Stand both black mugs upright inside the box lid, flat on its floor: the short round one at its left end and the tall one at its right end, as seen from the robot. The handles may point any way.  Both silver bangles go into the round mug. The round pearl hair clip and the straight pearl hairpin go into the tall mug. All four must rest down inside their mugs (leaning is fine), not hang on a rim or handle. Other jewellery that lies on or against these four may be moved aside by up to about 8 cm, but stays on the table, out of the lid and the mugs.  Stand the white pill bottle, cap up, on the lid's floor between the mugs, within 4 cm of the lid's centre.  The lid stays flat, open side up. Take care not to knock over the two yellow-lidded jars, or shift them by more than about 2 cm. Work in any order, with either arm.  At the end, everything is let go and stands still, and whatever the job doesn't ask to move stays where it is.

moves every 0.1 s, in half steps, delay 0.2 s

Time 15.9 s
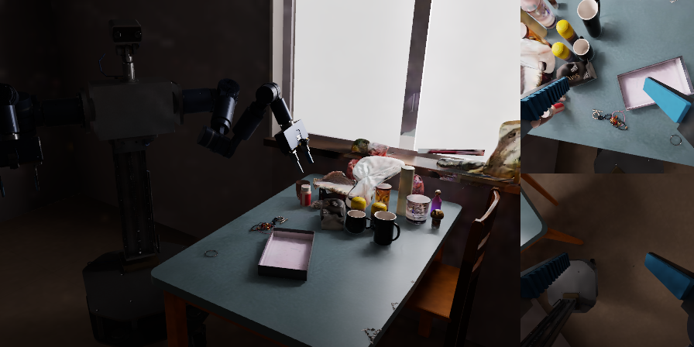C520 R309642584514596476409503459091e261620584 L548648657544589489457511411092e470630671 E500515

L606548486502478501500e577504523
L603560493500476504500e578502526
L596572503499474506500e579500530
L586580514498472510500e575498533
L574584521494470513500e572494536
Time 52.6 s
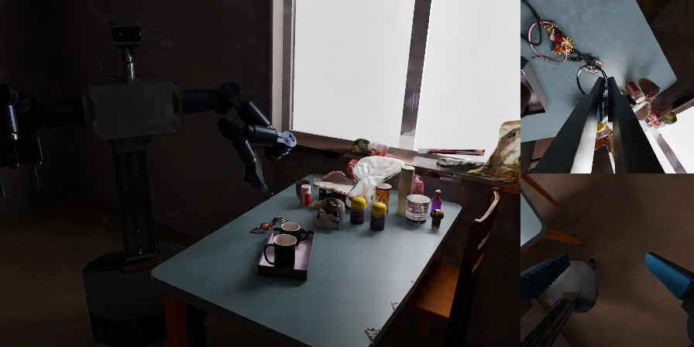C520 R309642584514596476409503460091e260620584 L505683690538587533494467594005e525636707 E500515

L489510448474452503497e495510502
L487510432469436505497e491512500
L489508420464424507497e490514502
L493504411463414509497e488516503
L502500406463406514497e485520504
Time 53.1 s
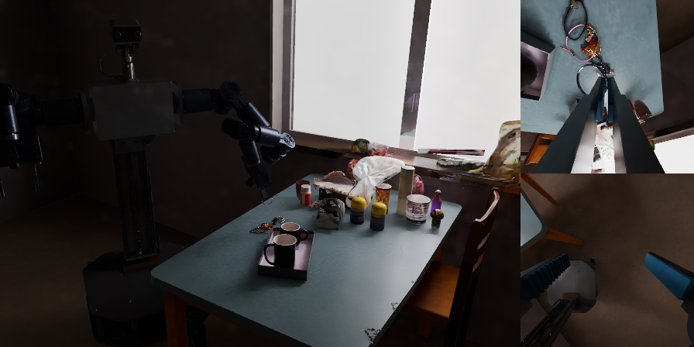C520 R309642584514596476409503459091e260620584 L502685675520595524448490585005e523638707 E500515

L512498404464400516497e483522508
L523496405468396521497e481524507
L533496410473396525497e480524506
L542496420477398527497e479524508
L548498434480402528497e477524507
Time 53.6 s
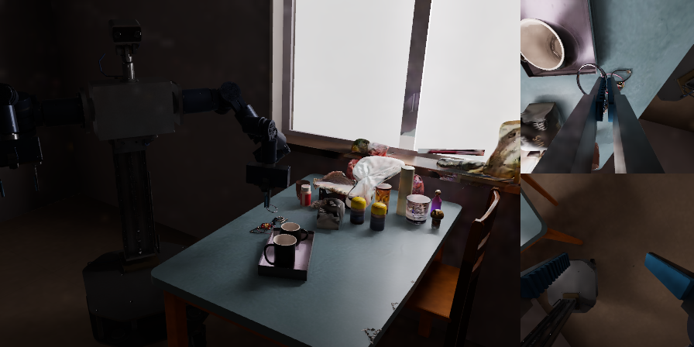C520 R309642584514596476409503459091e260620584 L508685648490599495400490499005e518644709 E500515

L552502445485408528497e477524507
L553506458488418530497e478520505
L547508469492430527497e480518504
L538510480495442524497e483514503
L528508487496458518497e488510503
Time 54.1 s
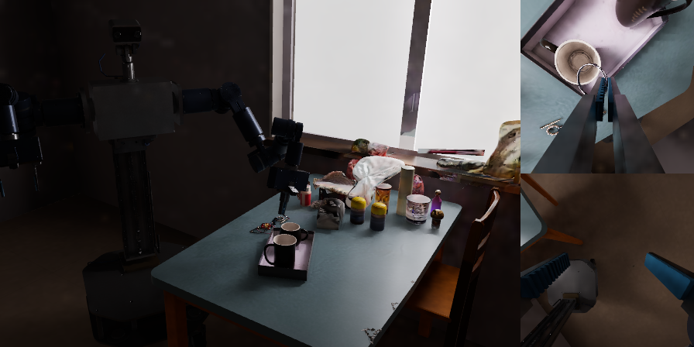C520 R309642584514596476409503459091e260620584 L521686637479594473431466436005e514649710 E500515

L517504492498478510497e493506501
L505502498500492504497e498502499
hold
hold
hold
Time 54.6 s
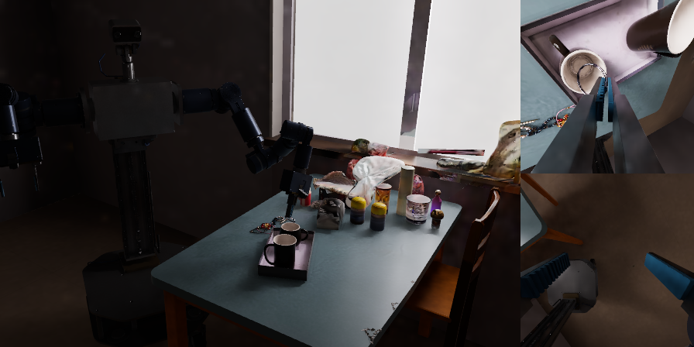C520 R309642584514596476409503459091e260620584 L525687635477592467448460425005e510653712 E500515

hold
L503538499e492512512
L506612505e477536536
L507630514e473540543
L503570512e485522524
L500516504
hold
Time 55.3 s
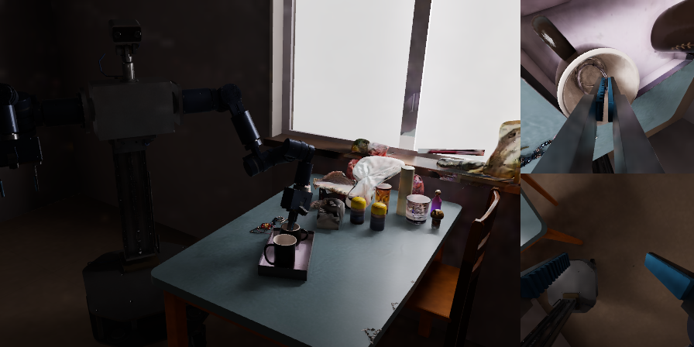C520 R309642584514596476409503460091e260620584 L526707637476592467449460424005e508657716 E500515

hold
hold
L500498500498500499514
L498498499500500500512
L505474509
L512448517
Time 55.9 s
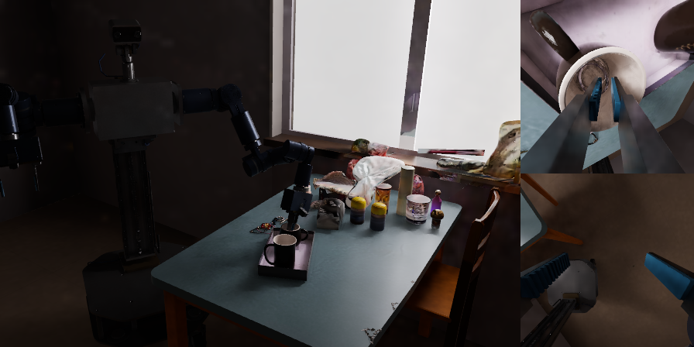C520 R309642584514596476409503459091e260620584 L526706637477591467449459424017e508657717 E500515

L517440521
L516442523
L503428541506488507500
L491412562513476515500
L492446540508484511500
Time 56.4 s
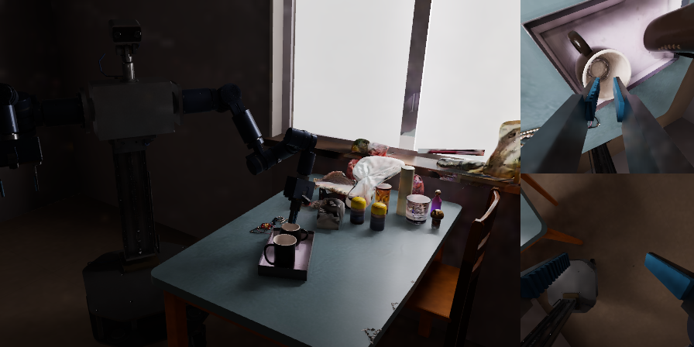C520 R309642584514596476409503460091e260620584 L528691643476592468453460422017e511654717 E500515

L498486508
hold
hold
L499506513503496504500e498504508
L492528540508482515500e493516530
L482554576518466528500e486530558
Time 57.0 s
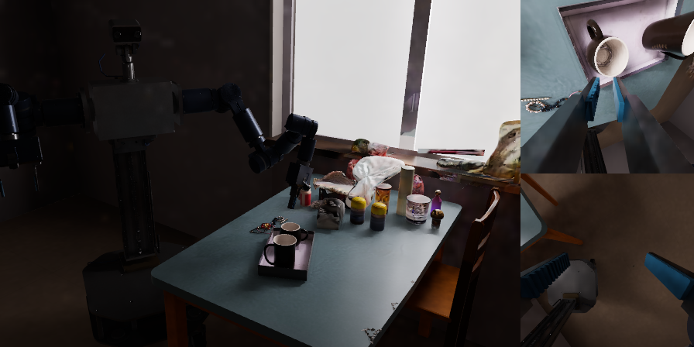C520 R309642584514596476409503460091e260620584 L527685649473591469461461416017e512654719 E500515

L476570608525454536500e480536581
L473570631530444540500e475536596
L470562640533440542500e472530604
L472550637533444537500e471520601
L475534621530452530500e474512589
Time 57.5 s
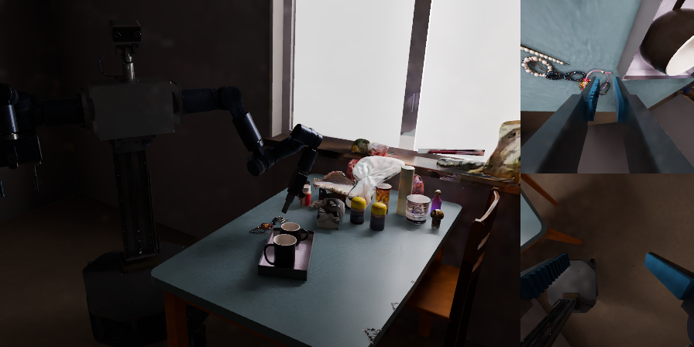C520 R309642584514596476408503460091e260620584 L521701677456586474514478403017e507660736 E500515

L480520595525462523500e479504570
L489510557516478514500e487500542
L496504522505492504500e496500518
L500500504
hold
